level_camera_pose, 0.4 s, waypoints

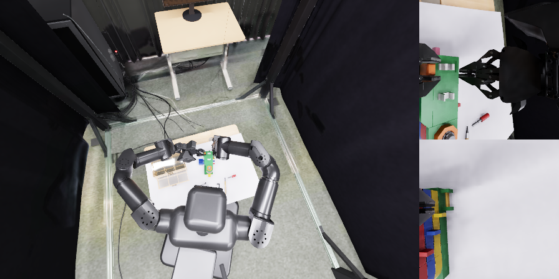R 63 1185 368, -14 99 -3, -3 -3 -100, 0. L -24 1165 374, 84 54 1, 1 0 -100, 16. Camera 1294, 2 92 38, 100 -2 0
R516796342486599497497497400000 L494791343584554501501500400016

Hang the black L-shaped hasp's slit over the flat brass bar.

R515790314500600500453500412000 L494791343584554501501500400000
